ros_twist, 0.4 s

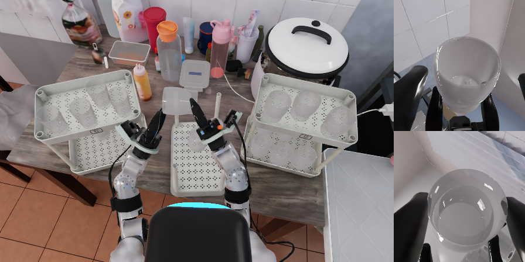R 386 6 386, 69 52 50, 61 -4 -79, 59. L 368 89 370, 62 -44 65, -70 6 71, 77. Camera -4 6 907, 51 -1 -86, 1 -100 2

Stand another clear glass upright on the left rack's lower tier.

right_twist: {linear: {x: 0.000, y: 0.000, z: 0.000}, angular: {x: 0.00, y: 0.00, z: 0.00}}
right_gripper: {position: 0.044}
left_twist: {linear: {x: 0.038, y: -0.039, z: 0.031}, angular: {x: 0.03, y: 0.00, z: -0.01}}
left_gripper: {position: 0.078}
